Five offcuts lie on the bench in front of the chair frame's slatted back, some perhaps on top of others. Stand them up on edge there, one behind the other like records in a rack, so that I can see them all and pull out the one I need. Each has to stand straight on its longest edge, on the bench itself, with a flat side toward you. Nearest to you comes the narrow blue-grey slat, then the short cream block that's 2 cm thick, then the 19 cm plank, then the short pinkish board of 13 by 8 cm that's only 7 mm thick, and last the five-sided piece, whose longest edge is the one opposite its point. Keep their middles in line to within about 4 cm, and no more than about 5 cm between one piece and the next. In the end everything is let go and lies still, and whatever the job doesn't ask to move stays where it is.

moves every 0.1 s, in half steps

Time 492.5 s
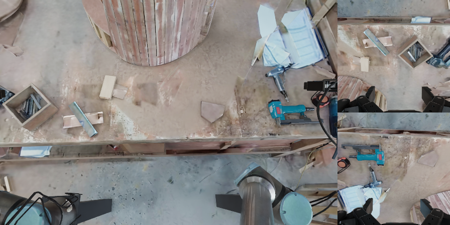C568 R622644330497588548400499495088 L369642320499587549400500497088

R488504501498498501500 L502510503499498498477
R478506504497498502500 L505520506496496498477
R443516511492494506500 L512550519491490495477
R414524516486490508500 L518576529485484491490
R366536526480484513500 L529616544479476489487
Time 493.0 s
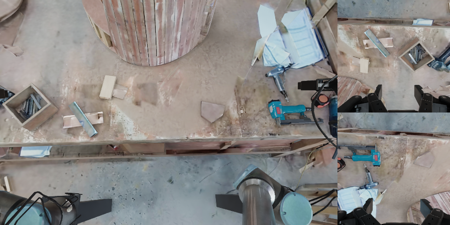C568 R616646331494589545400497493088 L370647321499589546400502493065

R326546533473478518500 L536650556473468485500
R278560543467474523500 L542678564468462484500
R241570548462468527500 L547696570464458483500
R214576552460466531500 L549706573462454484500
R200580553459464532500 L550712575462452484500
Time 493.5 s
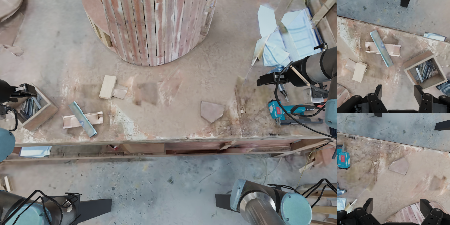C568 R583655338477593528404482481088 L377673331499595530404507473065

R190582553457462533500 L550714575462450487500
R184584552457462536500 L550716575460450488500
R182584553457462536500 L548714572463452491500
R180586553458462537500 L545710569464454493500
R182586553459464539500 L538704559469460496500
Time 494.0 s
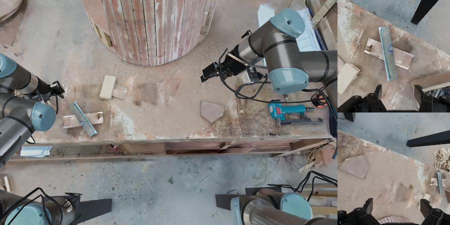C568 R537667347457590501414459469088 L384705343500599510414505449065

R182586553459464539500 L532698551473466498500
R203580550461466538500 L524664537482476499500
R220576547464468535500 L517632525487484500500
R260566539469472532500 L511588514492490499500
R296558534474476528500 L505554506494494499500
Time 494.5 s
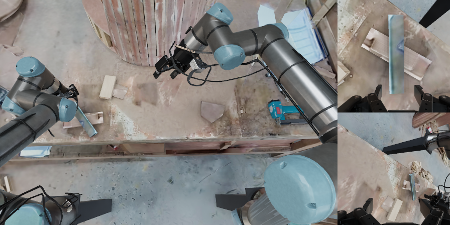C568 R497677354443579477429439465088 L387727348500600501421500439065

R346544526482482522500 L502530503
R385532518487488515500 L501514502
R427520511492492509500 L501508502
R456512506495496506500
R477508503
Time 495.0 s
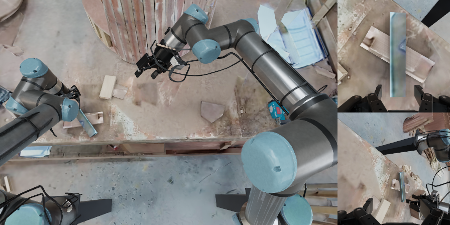C568 R477683358438571467438430466088 L388731348500600499422499437065

R488504501
R494502502
hold
hold
hold
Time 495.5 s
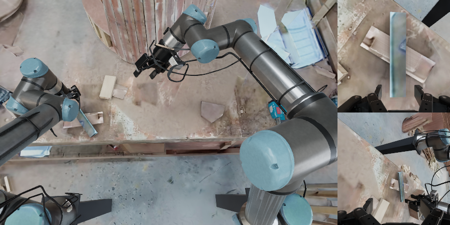C568 R476683358438570466438429466088 L388731348500600499422499437065

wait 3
L497512500
L494524499
L494548499
L493570498
L496574498
L498572497
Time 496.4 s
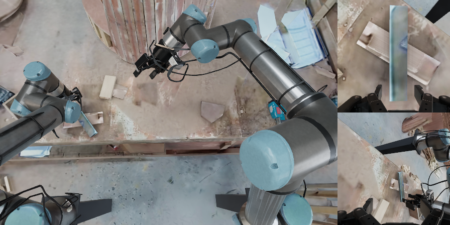C568 R476683358438570466438429466088 L388738349500600500422500437065

L498554497
L498536497
L498522497
L498514497
L499508498
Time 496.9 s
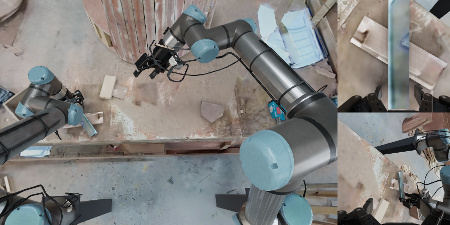C568 R476683358438570466438429466088 L387743349500600499422500437065

hold
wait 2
L500496500
L500496500
L500496500
L501496502
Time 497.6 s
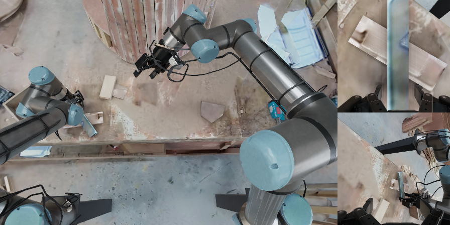C568 R476683358438570466438429466088 L387744348500600499422499437065

L501496502
hold
hold
hold
hold
hold
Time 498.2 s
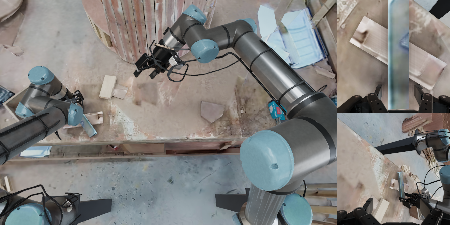C568 R476683358438570466438429466088 L387743348500600499422500437065

R499502498500500500460 L500502500502500499460
R499502498500500500460 L500502500502500499460
R495506496500500500460 L500502500502500499460
R494510495
R487514493499500498460 L499494498500500500460
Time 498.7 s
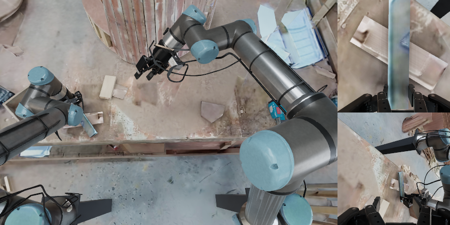C568 R476683358438570466438429466064 L387743349500600500422500437040

R484518489499500498475 L499488498500500500461
R481524489499500498490 L499450498498500501461
R479530489499500498491 L499412498498500501461
R477532487500500500495 L504376502500500500490
R477532487 L508354504502500499490
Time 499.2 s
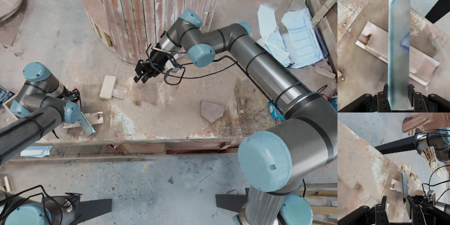C568 R473686356438571466438429466039 L387735348500600500422500437040

R476532486 L544366511507504487490
R476532486 L577386518514506476490
R475530487 L633408531524510459490
R475530487 L677422543534514446490
R479528489 L712428551541516435490
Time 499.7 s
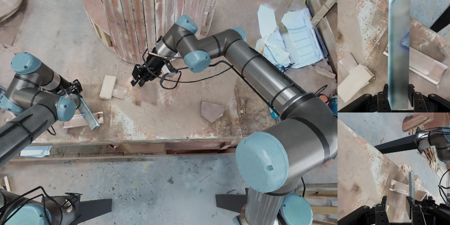C568 R469690354438571466438429466039 L401718352515598509421518441040

R480526490 L733430553546518429490
R484522492 L741430554548518428490
R487520493 L743432552551518428490
R491516495 L714442544545516437490
R494512495 L682450536538514445490
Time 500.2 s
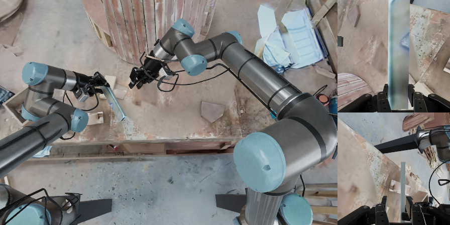C568 R467693353438571466438429466039 L436708361550581529431558457040

R476532486 L627464523526510462490
R459552476 L582478515516506475490
R443568468 L546488507510504487490
R435578465 L525494503505502494490
R448562472 L513498500
